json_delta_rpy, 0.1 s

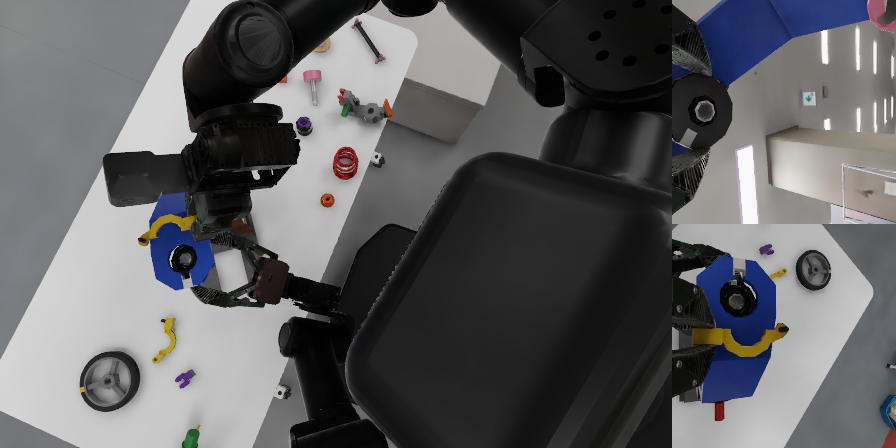R 400 -11 346, 41 31 -86, 60 -80 0, 16. L 409 49 262, 86 12 50, -13 99 -1, 68. Camera 161 16 958, 7 -16 -98, -93 -38 0

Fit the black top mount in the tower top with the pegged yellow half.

{"right": {"position": {"x": -0.7, "y": 1.4, "z": -1.1}, "grip": 0.00}, "left": {"grip": 0.29}}
